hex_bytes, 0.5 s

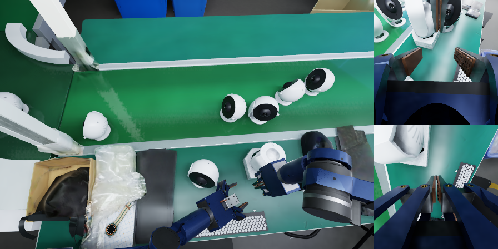R 246 652 65, -2 100 -3, 30 -2 -96, 3. L 182 662 36, 68 66 32, 44 -2 -90, 59. Camera 780, 1 92 40, 100 -1 0

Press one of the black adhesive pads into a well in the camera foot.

899795760800800800FD88E078886B8178217E132E
